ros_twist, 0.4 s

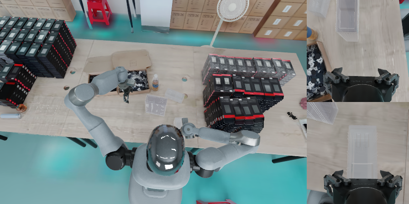R 308 -169 72, 25 3 -97, 14 -99 0, 102. L 498 261 257, -1 -13 -99, -99 15 -1, 101. Camera -124 40 1395, 47 3 -88, 8 -100 1

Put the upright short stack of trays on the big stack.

right_twist: {linear: {x: 0.000, y: 0.000, z: 0.000}, angular: {x: 0.00, y: 0.00, z: 0.00}}
right_gripper: {position: 0.102}
left_twist: {linear: {x: -0.005, y: 0.044, z: 0.001}, angular: {x: 0.00, y: 0.00, z: 0.00}}
left_gripper: {position: 0.101}
